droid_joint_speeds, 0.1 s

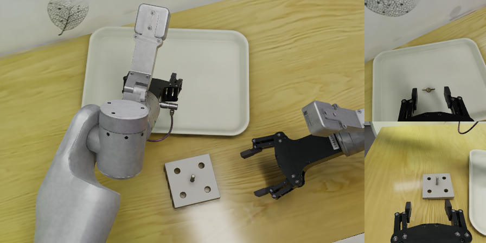R joints 13 57 -45 -85 34 -16 59, 318 -136 74, 3 91 -41, 100 -3 0, 60. L joints -24 9 41 -91 -40 56 25, 515 -26 101, 63 -32 -71, -46 -89 0, 47. Camera 120 55 885, 36 -12 -92, -30 -95 0

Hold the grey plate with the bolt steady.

[0.00, 0.00, 0.00, 0.00, 0.00, 0.00, 0.00, 0.15, -0.06, 0.04, 0.08, 0.02, -0.09, -0.05, 0.05, 0.32]
